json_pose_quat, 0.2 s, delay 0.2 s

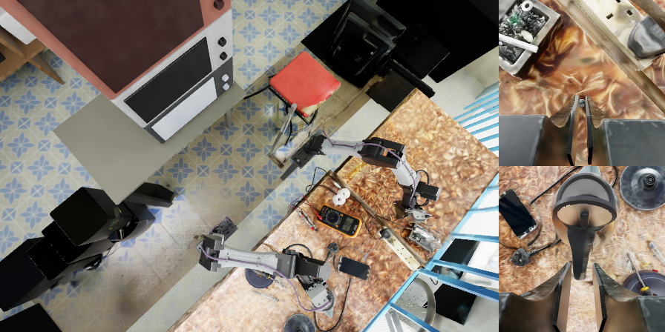R 375 -127 246, 80 -8 -59, -15 -99 -6, 23. L 530 388 37, 64 -58 -50, -67 -75 1, 7. Camera 22 -125 1271, -13 13 -98, 68 73 0
{"right": {"position": [0.375, -0.127, 0.246], "rotation": [0.007, 0.888, -0.079, 0.453], "gripper": 0.023}, "left": {"position": [0.530, 0.388, 0.037], "rotation": [0.183, 0.811, -0.306, 0.463], "gripper": 0.007}}

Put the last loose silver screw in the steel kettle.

{"right": {"position": [0.375, -0.126, 0.246], "gripper": 0.024}, "left": {"position": [0.487, 0.367, 0.124], "rotation": [0.192, 0.808, -0.313, 0.460], "gripper": 0.000}}
